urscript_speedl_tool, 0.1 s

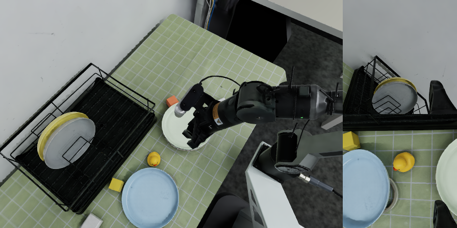R 58 550 202, -46 89 7, 51 20 84, 24. L -179 405 -200, -70 7 71, 41 -77 48, 23. Camera 773, 2 91 41, 100 -2 0

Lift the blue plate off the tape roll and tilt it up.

speedl(in_tool([-0.002, -0.084, 0.125, -0.04, -0.60, -0.07]), a=5) # right
rq_move(197) # right
speedl(in_tool([0.036, 0.068, 0.039, -0.15, 0.07, -0.50]), a=5) # left
rq_move(197) # left
